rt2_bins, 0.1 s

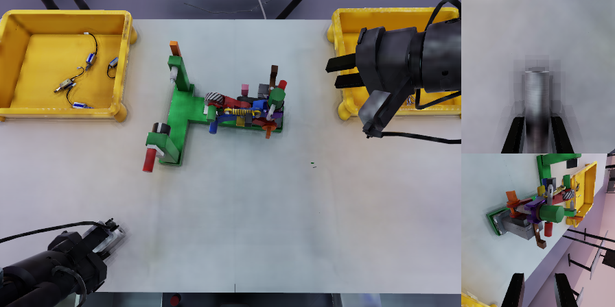R 398 -174 230, 28 69 -67, 24 62 74, 29. L 96 290 17, 25 -12 -96, -70 -70 -10, 24. Camera 143 3 602, 29 0 -96, 1 -100 0

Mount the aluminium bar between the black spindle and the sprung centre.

0 128 128 128 128 128 128 92 128 128 128 128 128 127 255
